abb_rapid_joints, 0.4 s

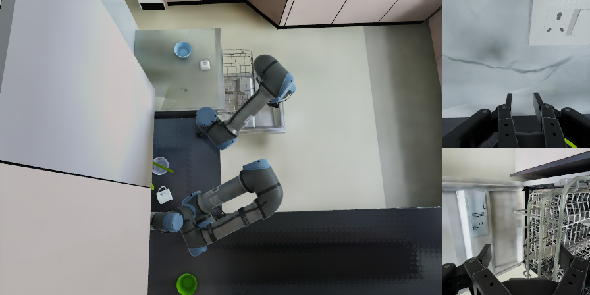R joints -230 -152 -102 -44 113 122, -371 -578 571, 58 -2 -82, 82 3 58, 88. L joints -65 -36 -150 -28 68 13, 374 222 1161, 85 -2 -52, -2 -100 2, 32. Camera -76 141 2418, 0 -20 -98, -100 2 0
T_ROB_R: MoveAbsJ [-230.4,-151.9,-101.9,-43.8,112.6,122.3], vmax, fine, tool0;
T_ROB_R: g_MoveTo 87.6;
T_ROB_L: MoveAbsJ [-65.2,-35.8,-150.1,-28.5,67.8,12.9], vmax, fine, tool0;
T_ROB_L: g_MoveTo 32.0;

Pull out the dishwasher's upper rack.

T_ROB_R: MoveAbsJ [-231.9,-152.9,-97.8,-46.8,111.6,121.0], vmax, fine, tool0;
T_ROB_L: g_MoveTo 32.3;
